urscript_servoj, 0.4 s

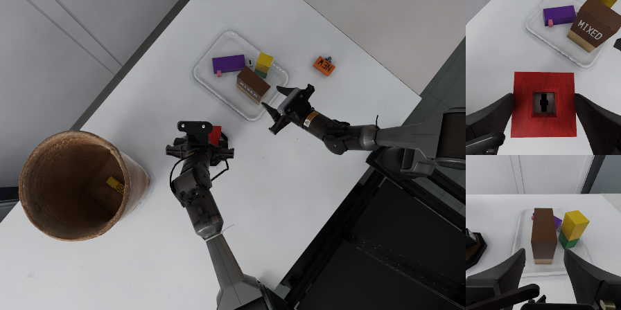R joints 32 99 -31 43 -39 -19, 388 -201 100, 86 -4 -50, -4 -100 0, 58. L joints -28 121 -103 -19 49 34, 457 18 141, 30 -40 -87, -81 -59 -1, 87. Camera 335 44 938, 5 -6 -100, -77 -64 0
servoj([0.5563, 1.7335, -0.5399, 0.7502, -0.6772, -0.3258]) # right
rq_move(107) # right
servoj([-0.4814, 2.1104, -1.7955, -0.3302, 0.8621, 0.5885]) # left
rq_move(31) # left

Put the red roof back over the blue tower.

servoj([-0.4804, 2.1209, -1.7729, -0.3429, 0.8329, 0.6054]) # left
rq_move(137) # left
